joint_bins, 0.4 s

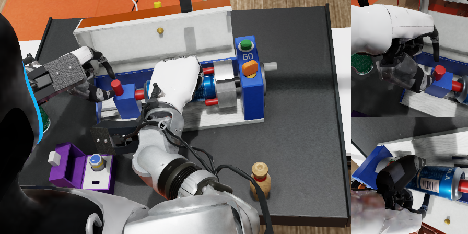R joints -38 -7 52 24 -70 50 11, 408 -34 58, 46 -5 -89, 88 13 45, 59, tips 11 67 186, 0 142 184, -11 83 117, -28 85 117, -46 87 119. L joints -48 49 -50 2 -15 36 -1, 396 83 92, 15 -55 -82, -98 -16 -8, 31, tips 6 -79 184, -4 -128 181, -16 -83 118, -33 -83 117, -51 -87 118. Camera -117 -199 740, 55 19 -81, 11 -98 -16

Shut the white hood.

128 128 128 127 127 128 129 178 128 128 128 128 128 128 128 128 128 128 128 128 128 128 128 128 128 128 129 128 127 127 98 128 128 128 128 128 128 128 128 128 128 128 128 128 128 128
